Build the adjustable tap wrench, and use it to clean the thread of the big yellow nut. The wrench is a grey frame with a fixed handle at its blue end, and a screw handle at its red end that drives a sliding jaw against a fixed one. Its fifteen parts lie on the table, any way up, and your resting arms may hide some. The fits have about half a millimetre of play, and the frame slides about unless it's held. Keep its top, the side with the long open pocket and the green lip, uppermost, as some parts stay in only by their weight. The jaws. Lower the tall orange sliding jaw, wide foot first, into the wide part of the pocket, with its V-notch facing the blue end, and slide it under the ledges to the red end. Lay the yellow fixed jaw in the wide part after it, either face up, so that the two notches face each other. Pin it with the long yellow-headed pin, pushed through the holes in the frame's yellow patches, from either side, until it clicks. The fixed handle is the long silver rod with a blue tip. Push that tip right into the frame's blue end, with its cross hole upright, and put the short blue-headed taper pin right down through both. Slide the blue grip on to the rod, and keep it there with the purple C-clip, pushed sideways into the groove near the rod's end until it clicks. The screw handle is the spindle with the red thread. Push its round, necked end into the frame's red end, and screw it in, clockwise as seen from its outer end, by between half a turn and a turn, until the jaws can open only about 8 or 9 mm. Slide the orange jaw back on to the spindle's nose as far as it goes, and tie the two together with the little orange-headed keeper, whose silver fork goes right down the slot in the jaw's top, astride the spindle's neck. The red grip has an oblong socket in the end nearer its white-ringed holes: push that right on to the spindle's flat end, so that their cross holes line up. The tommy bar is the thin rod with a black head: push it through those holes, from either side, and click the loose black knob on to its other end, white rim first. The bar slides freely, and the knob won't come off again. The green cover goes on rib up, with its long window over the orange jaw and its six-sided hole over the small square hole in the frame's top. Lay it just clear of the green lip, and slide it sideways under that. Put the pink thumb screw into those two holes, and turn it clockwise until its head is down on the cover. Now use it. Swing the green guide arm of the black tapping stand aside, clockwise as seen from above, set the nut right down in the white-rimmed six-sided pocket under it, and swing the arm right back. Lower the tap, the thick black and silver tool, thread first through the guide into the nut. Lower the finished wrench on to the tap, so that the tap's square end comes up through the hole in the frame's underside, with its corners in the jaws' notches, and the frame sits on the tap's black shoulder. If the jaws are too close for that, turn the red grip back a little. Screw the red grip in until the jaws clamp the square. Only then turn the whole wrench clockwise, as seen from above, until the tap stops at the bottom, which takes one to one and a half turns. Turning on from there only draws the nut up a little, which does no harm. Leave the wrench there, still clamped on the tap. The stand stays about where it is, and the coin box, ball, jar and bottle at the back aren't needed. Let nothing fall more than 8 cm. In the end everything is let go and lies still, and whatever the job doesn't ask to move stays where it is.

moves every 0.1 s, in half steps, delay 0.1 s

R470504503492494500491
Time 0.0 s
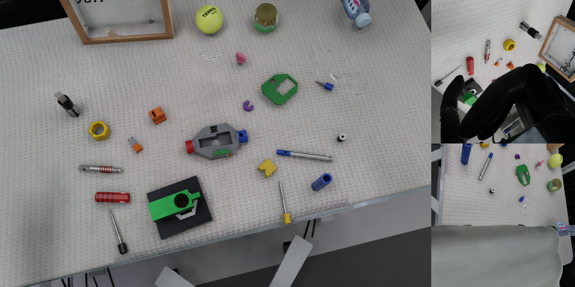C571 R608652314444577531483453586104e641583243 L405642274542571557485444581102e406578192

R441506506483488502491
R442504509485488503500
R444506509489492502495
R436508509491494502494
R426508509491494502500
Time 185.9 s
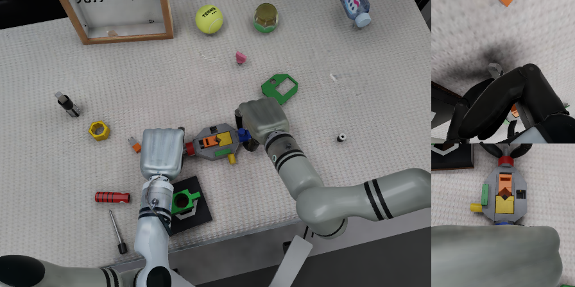C571 R517689317453587485470500595028e587613279 L483690307544587523506472596019e439614239

L493498502481490483500
L491498504478486480500
L491498502479486478500
L493498502478486480500
L491498502476484482500
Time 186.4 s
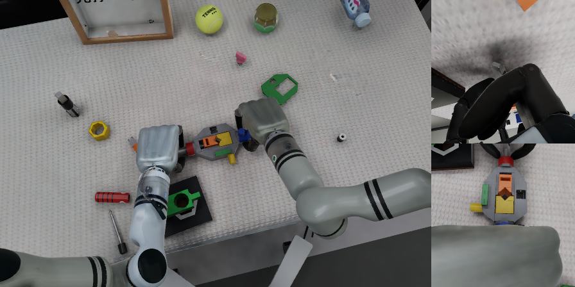C571 R517689317453587485470500595028e587613279 L483690307556582513494489599021e435609241

L493496502476484482500
L491498502478484482500
L493498502478484482500
L493498502475484484500
L495496503475482484500
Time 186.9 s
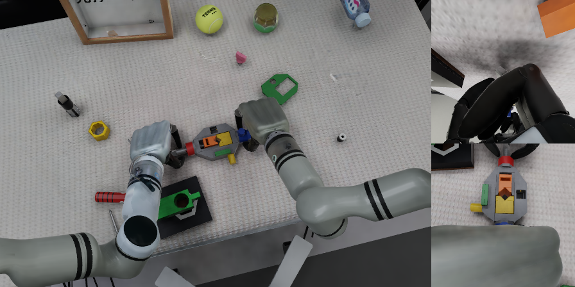C571 R517689317453587485470500595028e587613279 L482690307568573504481513597021e432602244

L493496504477482484500
L495500503487488493488
L495502503496496499488
L498504500498500500483
L496502499500498500487
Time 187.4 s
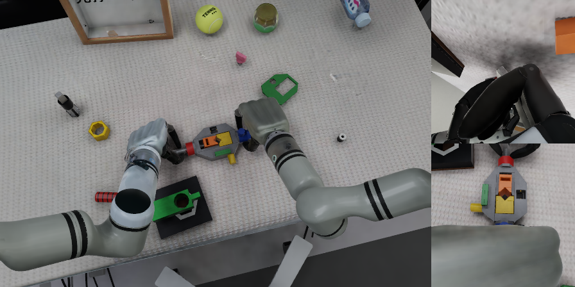C571 R517689317453587485470500595028e587613279 L483690307574567501474527593014e432597247

L496502499500498502492
L496502499500498502492
L496502499500500500492
L496502499516500504492
L498500501531498510492
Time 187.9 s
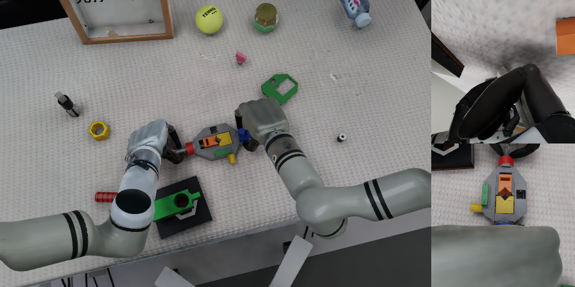C571 R517689317453587485470500595028e587613279 L483690307574567503474524593012e433599246

L498500500536498513492
L498502500536498513492
L498502500538500511492
L498502500538500511492
L498502500520500509492
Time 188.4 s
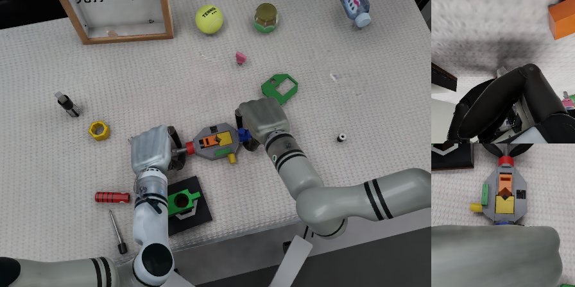C571 R517689317453587485471500596028e587613279 L483690308568569526473491596012e436613238

L499502498505498503492
hold
hold
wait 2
L498502500500500502514
L498500500500500500508
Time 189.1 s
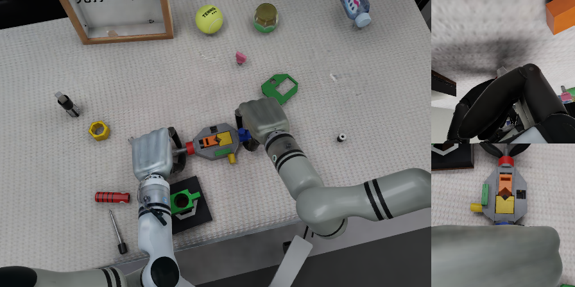C571 R517689317453587485471500596028e587613279 L483690308566569531472484595012e438617236

hold
hold
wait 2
L498498500500500500511
L498496500500500500511
L500496500486504505507
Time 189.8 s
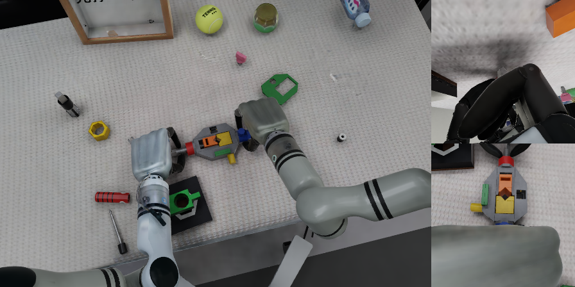C571 R517689317453587485470500595028e587613279 L482690307566569530472485595016e438616236

L502498500475510510500
L504490507473512508500
L502492507471512507500
L502492507471512507500
L504492507474512506500
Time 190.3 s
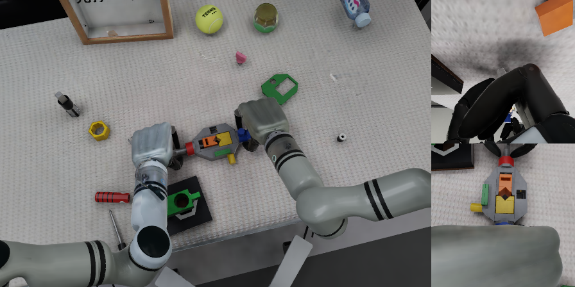C571 R517689317453587485470500595028e587613279 L481690307560580507481506598018e435605244

L507492506474514506500
L505492505472514505500
L506494508485508501491
L506496508499502498491
L506502499500500500484
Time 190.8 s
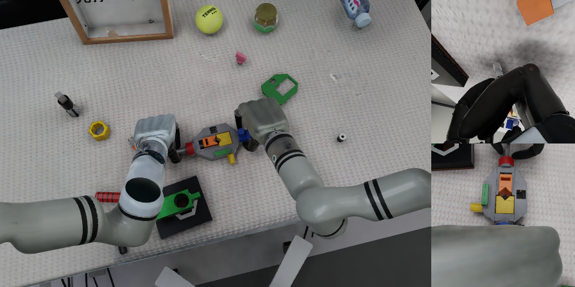C571 R517689317453587485470500595028e587613279 L481690308556582485490524597018e437592252

L506500499500500500486
L506500501500500500491
L504500501500502500491
L504498501500502498491
L506498501516502504491
